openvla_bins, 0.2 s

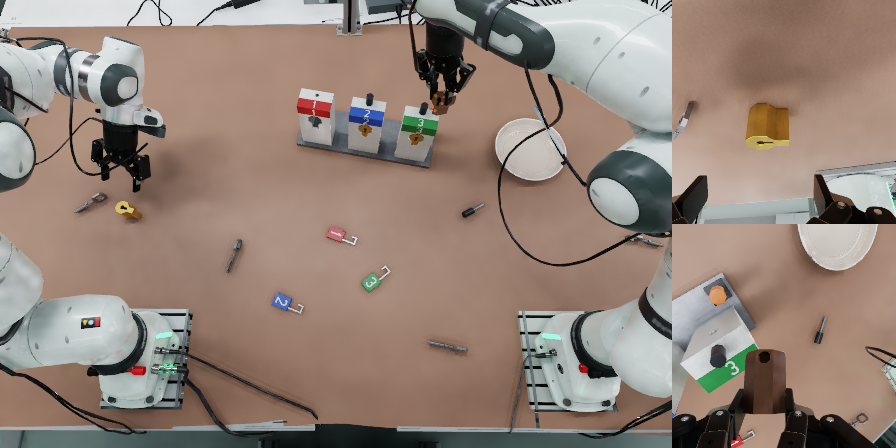R 234 -283 890, 14 61 78, 71 49 -51, 36. L -554 -97 1030, -25 85 46, 93 34 -13, 89. Camera 1043, -2 -32 -95

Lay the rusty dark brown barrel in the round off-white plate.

173 122 137 112 116 148 0 128 128 128 128 128 128 255
